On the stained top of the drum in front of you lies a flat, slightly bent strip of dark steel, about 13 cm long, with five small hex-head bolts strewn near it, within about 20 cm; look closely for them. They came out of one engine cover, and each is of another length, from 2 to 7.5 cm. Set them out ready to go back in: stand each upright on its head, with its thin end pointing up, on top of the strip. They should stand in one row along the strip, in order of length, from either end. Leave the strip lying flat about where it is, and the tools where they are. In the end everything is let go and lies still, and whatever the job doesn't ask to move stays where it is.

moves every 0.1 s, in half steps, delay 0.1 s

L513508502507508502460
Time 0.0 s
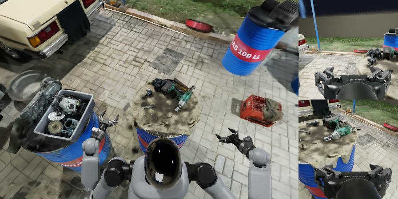C558 R624772353471559575593498538103e622735211 L429766388529523593595503470102e411779233

L526516504512518505460
L539534503516544510460e445464511
L545538503522566516460e409458550
L533556506491564532460
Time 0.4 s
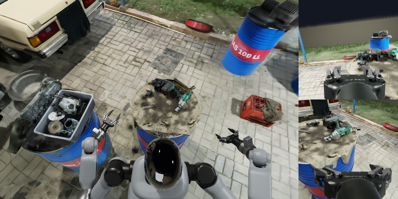C558 R624772353471559575593498538103e622735211 L440769388556513582580516443050e400771240

L533556511464558547467
L540530508455556556481
L533530504447548559492
L533530504447546557500
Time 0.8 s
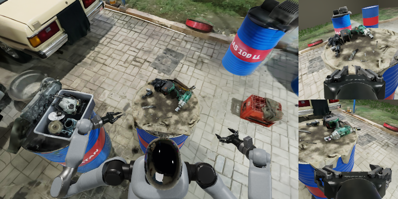C558 R624772353471559575593498538103e622735211 L448778389569558544544515412017e377742269

L533532504449544552500
L521534508467526534500
L519534509485510517500e533402586
L509526501494502506500
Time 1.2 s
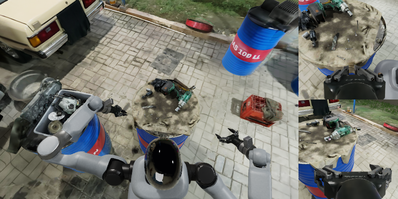C558 R624772353471559575593498538103e622735211 L455782390559580515523502403017e372703298

L504508499
hold
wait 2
L512506505503504503500
L524512509504508507500
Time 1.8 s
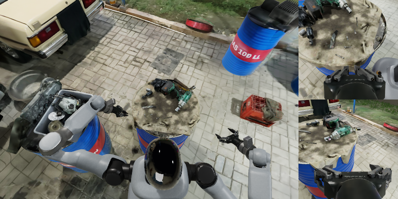C558 R624772353471559575593498538103e622735211 L456785390557581513522501402017e375699303

L537520511514530523500
L546526513522550537500
L552524513527560546500
L550528512528562548500
